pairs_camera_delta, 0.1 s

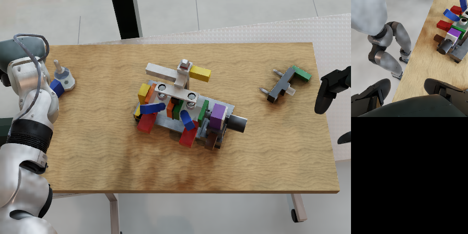R 242 8 613, -57 64 51, -34 -76 56, 50, tips -29 47 125, -27 104 123, -53 37 50. L -262 -69 758, 2 46 89, -22 -86 45, 51, tips 22 49 121, 24 109 118, 49 35 46. Camera 803, -3 -46 -89

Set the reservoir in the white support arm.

R: position x=+0 y=+0 z=+0 rotation rx=+0.2 ry=+0.0 rz=+0.0 grip=+6 thumb thumb_x=+0 thumb_y=+1 thumb_z=+0 index index_x=+0 index_y=-1 index_z=+0 middle middle_x=+0 middle_y=+0 middle_z=+0 | L: position x=+0 y=+12 z=+23 rotation rx=-0.1 ry=+0.0 rz=-0.2 grip=+6 index index_x=+0 index_y=-1 index_z=+0 middle middle_x=+0 middle_y=+0 middle_z=+0
